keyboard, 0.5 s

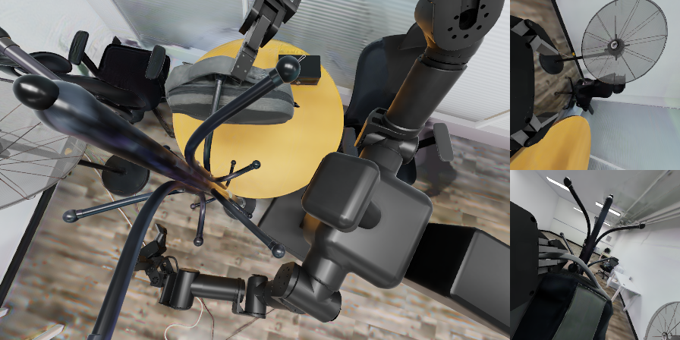R -28 335 244, -41 19 -89, -34 88 34, 13. L -446 852 -95, -56 28 78, 81 -1 58, 107. Camera 1115, 0 98 17, 100 0 0

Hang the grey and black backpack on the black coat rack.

R> a2 f9 s23 x13
